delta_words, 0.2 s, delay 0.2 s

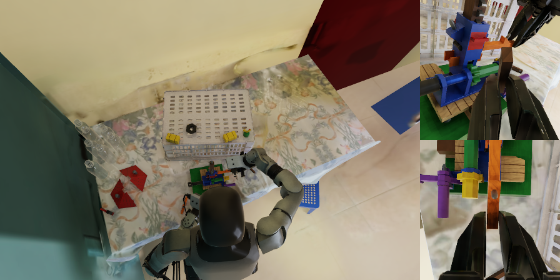R 109 1049 351, -49 87 -7, -17 -1 99, 10. L 12 1047 258, 54 8 84, 81 -30 -50, 7. Camera 1163, 0 90 43, 100 0 0

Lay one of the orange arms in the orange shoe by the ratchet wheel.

R left 6 down 4 near 1 tipaway 0 close 10 L right 0 tipaway 0 close 7
